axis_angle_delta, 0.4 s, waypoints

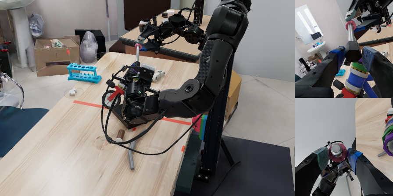R 314 6 311, 52 83 -20, 0 -24 -97, 25. L 277 124 286, 28 -92 26, -82 -37 -44, 24. Camera -55 1004 776, 27 -79 -55, -95 -32 0

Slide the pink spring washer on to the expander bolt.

right position: -0.4 1.0 -0.2; rotation: 0.34 -0.94 -0.03 0.3; gripper: 0.0
left rotation: 0.85 -0.29 -0.44 0.1; gripper: 0.0
